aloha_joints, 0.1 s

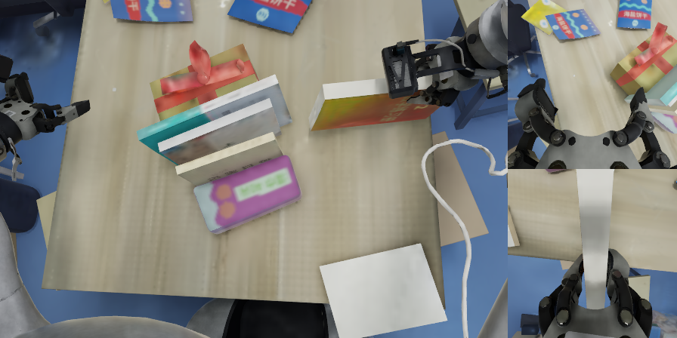R joints 25 -71 -89 -56 -40 -42 -53, 494 -265 163, -5 52 -85, 98 20 6, 29. L joints 83 -85 -116 -117 60 -34 -70, 459 338 236, 78 -24 -58, -28 -96 2, 121. Camera 191 -176 842, 22 23 -95, 9 -97 -21
[1.445, -1.482, -2.033, -2.033, 1.048, -0.593, -1.218, 1.00, 0.431, -1.233, -1.548, -0.975, -0.705, -0.727, -0.925, 0.24]

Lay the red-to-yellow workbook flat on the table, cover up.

[1.445, -1.482, -2.033, -2.033, 1.048, -0.593, -1.218, 1.00, 0.449, -1.111, -1.567, -1.016, -0.667, -0.723, -0.971, 0.07]
